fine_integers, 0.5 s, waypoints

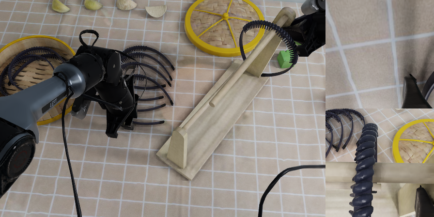R 544 -187 194, 42 67 -62, 86 -52 2, 11. L 394 123 15, 3 -18 -98, 99 -12 5, 23. Camera 6 0 753, 50 6 -86, 12 -99 0
54351,-18745,19419,-21763,-12459,-10695,1131,39447,12318,1462,22370,19694,-1465,2344

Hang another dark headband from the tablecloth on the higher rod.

54343,-18747,19417,-21759,-12464,-10717,632,39297,12043,1412,22575,19453,-1491,0
